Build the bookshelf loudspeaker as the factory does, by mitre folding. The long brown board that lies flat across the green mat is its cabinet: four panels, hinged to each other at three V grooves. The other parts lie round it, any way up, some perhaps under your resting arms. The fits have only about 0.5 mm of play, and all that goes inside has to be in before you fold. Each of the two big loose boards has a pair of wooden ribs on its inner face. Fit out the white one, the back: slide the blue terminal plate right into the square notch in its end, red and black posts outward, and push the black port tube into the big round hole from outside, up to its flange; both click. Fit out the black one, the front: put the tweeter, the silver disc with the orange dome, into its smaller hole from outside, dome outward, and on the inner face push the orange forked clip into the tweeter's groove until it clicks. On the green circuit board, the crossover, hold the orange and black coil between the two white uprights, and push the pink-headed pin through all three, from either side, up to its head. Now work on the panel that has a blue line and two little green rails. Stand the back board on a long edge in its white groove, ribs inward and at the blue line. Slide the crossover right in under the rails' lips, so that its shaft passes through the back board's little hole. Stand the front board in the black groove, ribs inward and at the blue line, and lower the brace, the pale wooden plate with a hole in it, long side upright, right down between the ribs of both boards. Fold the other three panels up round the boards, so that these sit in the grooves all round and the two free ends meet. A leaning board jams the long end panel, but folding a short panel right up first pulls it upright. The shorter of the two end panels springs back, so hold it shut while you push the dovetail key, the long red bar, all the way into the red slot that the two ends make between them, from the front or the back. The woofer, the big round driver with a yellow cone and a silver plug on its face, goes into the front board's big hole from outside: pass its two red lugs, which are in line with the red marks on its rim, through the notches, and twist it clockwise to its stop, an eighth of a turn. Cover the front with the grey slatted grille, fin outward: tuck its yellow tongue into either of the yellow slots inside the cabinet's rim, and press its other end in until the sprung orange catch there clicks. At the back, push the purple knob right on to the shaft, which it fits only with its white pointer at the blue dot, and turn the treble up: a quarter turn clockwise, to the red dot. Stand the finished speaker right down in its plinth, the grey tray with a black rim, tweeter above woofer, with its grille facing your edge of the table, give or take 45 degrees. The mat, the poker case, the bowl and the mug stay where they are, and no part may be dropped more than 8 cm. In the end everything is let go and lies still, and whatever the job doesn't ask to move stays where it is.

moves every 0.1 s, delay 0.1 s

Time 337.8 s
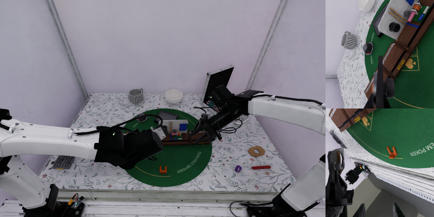C540 R527623345431571484570559460034 L475622350506559581551567447010

R496513489505495480500 L459506495479490495490
R495511492504495483500 L467505494482492495490
R491517491504495481500 L463504494482491493490
R489523492505495479500 L461505493481490493490
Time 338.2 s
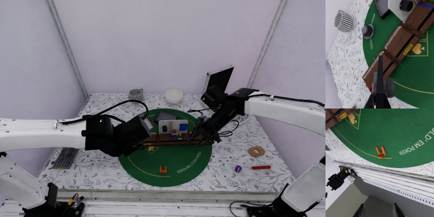C540 R526625341442580484579551467034 L466622352501568574558559444010

R483529490507494476500 L456507494478488491490
R478531490508493475500 L453505495477486490490
R475533493509493475500 L455506492477487489490
R473534495510494475500 L457507490476488489491
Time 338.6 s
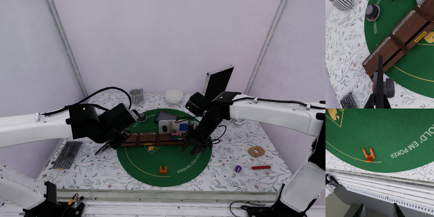C540 R519634336463592486592534479034 L451621355497579562572544447010

R471535496511494476500 L461508488477489489491
R470534496511494477500 L464508488477489488490
R479526499509496482500 L477506486481493490490
R479526500509496483500 L479505486482494488490
